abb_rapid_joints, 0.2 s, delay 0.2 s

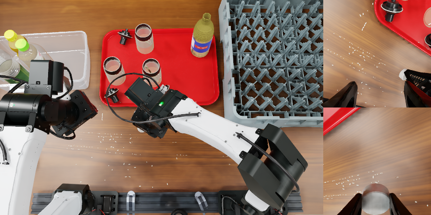R joints 50 103 72 -42 -9 81, 223 70 88, 5 32 -95, -48 -82 -30, 29. L joints -1 67 68 -75 9 -37, 223 212 209, 25 -18 -95, 51 -81 29, 50. Camera 18 5 889, 31 1 -95, -1 -100 -2
T_ROB_R: MoveAbsJ [50.2,102.6,72.2,-42.4,-8.9,80.6], vmax, fine, tool0;
T_ROB_R: g_MoveTo 28.8;
T_ROB_L: MoveAbsJ [-0.7,67.5,67.6,-75.0,9.2,-36.8], vmax, fine, tool0;
T_ROB_L: g_MoveTo 49.5;

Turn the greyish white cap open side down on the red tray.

T_ROB_R: MoveAbsJ [58.5,121.8,85.5,-54.1,0.9,93.8], vmax, fine, tool0;
T_ROB_R: g_MoveTo 0.0;
T_ROB_L: MoveAbsJ [11.9,38.4,44.3,-58.6,-1.4,-1.2], vmax, fine, tool0;
T_ROB_L: g_MoveTo 50.1;
